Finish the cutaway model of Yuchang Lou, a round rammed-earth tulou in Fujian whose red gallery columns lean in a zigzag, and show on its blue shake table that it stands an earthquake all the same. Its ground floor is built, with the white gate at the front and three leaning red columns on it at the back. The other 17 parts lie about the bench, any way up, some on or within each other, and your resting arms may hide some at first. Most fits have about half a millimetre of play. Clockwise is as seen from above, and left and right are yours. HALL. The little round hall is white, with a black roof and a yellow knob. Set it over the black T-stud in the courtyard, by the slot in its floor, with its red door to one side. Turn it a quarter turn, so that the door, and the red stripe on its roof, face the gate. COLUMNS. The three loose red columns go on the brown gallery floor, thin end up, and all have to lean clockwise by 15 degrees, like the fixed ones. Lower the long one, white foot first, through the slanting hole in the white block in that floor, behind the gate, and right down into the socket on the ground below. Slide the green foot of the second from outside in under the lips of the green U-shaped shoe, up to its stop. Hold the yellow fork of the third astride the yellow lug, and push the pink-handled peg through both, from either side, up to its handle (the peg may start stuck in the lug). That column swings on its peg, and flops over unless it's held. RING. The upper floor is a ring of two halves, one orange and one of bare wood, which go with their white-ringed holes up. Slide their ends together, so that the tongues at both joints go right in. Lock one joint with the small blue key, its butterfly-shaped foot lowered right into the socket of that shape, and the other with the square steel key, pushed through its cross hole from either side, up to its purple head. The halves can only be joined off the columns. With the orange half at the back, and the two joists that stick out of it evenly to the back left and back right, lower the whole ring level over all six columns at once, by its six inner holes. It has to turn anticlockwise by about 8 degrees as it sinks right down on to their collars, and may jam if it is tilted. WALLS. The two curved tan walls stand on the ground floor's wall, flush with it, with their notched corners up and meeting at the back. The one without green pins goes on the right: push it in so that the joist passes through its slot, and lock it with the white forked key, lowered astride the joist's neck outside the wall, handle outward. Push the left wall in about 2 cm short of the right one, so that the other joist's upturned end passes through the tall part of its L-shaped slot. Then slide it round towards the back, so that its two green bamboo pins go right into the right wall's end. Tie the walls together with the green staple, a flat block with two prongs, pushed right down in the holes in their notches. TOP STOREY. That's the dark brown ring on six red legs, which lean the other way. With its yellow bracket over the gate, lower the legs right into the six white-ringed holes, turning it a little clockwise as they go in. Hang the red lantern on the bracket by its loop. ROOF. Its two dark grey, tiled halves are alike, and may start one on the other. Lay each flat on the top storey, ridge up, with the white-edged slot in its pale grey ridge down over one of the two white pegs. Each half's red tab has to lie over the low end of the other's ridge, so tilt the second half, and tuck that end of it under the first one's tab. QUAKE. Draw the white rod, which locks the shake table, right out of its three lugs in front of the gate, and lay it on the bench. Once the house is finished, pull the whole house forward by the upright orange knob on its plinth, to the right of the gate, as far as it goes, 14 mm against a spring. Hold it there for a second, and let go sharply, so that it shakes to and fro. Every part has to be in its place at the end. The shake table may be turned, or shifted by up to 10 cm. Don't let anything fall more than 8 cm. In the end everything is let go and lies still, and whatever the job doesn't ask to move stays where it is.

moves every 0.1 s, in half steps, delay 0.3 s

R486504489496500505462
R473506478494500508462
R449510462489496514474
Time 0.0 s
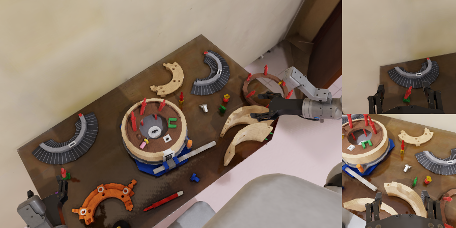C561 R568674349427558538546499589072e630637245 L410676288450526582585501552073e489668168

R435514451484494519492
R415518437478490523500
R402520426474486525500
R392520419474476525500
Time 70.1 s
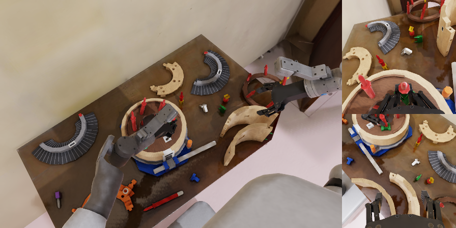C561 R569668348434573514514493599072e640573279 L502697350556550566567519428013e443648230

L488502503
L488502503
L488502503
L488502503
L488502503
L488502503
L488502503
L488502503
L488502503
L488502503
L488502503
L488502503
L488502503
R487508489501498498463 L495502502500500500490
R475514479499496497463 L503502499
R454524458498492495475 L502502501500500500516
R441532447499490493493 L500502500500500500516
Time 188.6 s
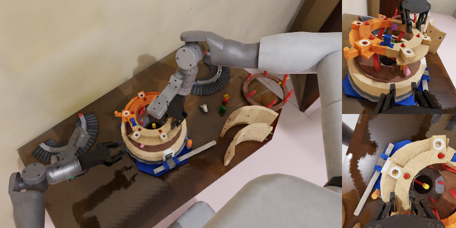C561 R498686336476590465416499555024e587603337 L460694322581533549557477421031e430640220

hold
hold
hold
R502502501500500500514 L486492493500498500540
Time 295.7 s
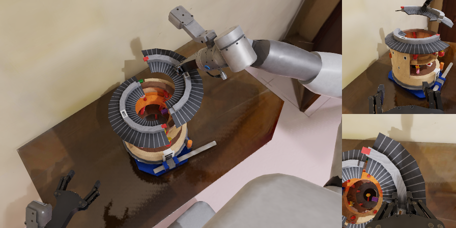C561 R505648367459577548572495569016e609617325 L441668291534518592594500465072e424616159

R496548494
R497528496
R501512498
hold
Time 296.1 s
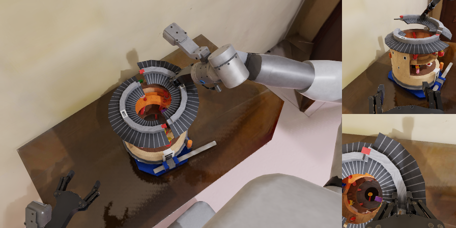C561 R502657364457577548569494572016e610618325 L441668291535518592594500465072e424616159

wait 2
R499506502
R499510502500502500490
R498508499
R496506498
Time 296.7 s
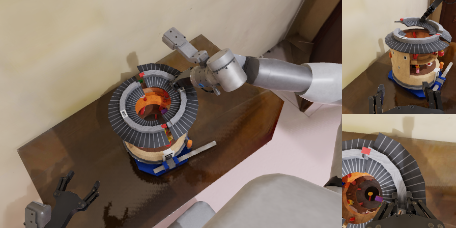C561 R502659363457577547569494572016e610619324 L441668291535518592594500465072e424616159

R494504499
R492502498
R493500497
R493500497e495492506
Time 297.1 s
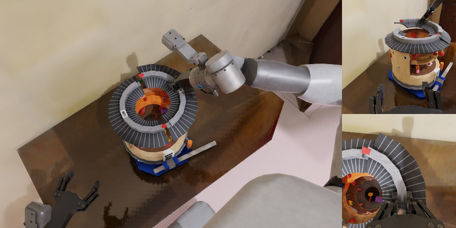C561 R502660363457577547570495572016e609620324 L441668291535518592594500465072e424616159

R492500498e494488508
R492498498
R496498500
hold
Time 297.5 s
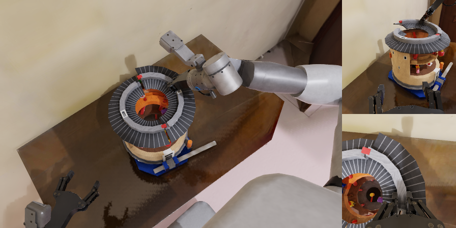C561 R500661362458577547570494571016e608620325 L441668291535518592594500465072e424616159

hold
hold
R499502502498500499490
R499506502496500498490
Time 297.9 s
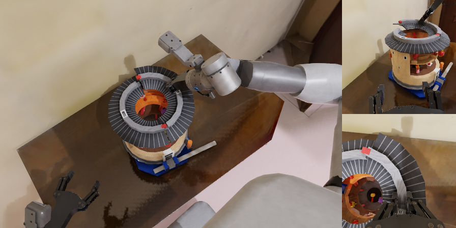C561 R499661362458577548570494571016e607619326 L441668291535518592594500465072e424616159

R499508502495500497490
R500508500493500497490
R499508502494500495490
R499508502495500496490
R497508501495500497490e494484508
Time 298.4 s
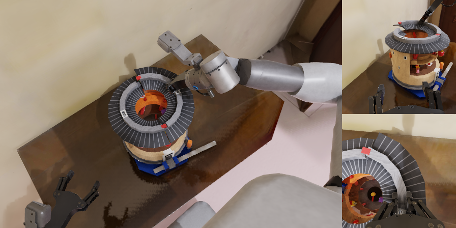C561 R499662362459579545570496572016e606620326 L441668291535518592594500465072e424616159

R499510502493500497490e496482509
R501510503493500497490
R501508503495500497490
R499508502495500497490
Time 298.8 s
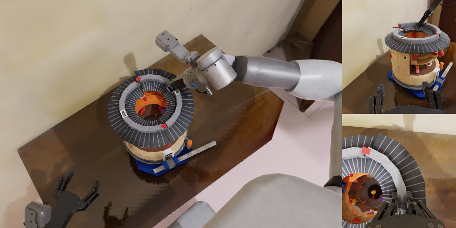C561 R499664363461582542570497572016e604619327 L441668291535518592594500465072e424616159

R499510502495500497490
R500510500495500497490e495486506
R500510500495500497490e497482507
R500506500
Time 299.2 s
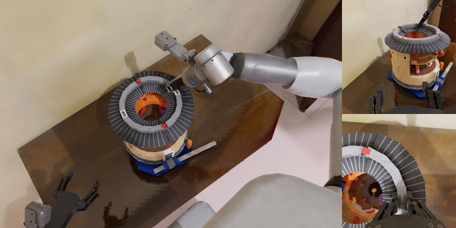C561 R499665363462584538570499572016e603618328 L441668291535518592594500465072e424616159

hold
hold
hold
hold
